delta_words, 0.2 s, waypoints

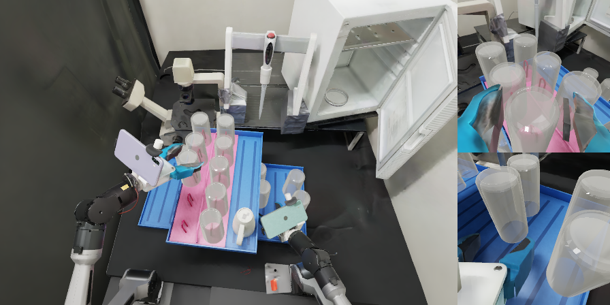R 132 940 365, -32 56 76, 92 -1 39, 79. L -129 654 426, 60 41 68, 76 -4 -65, 55. Camera 993, -1 83 56, 100 1 0

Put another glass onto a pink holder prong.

R right 0 tipaway 0 open 1 L right 3 down 19 near 5 tipaway 1 close 41
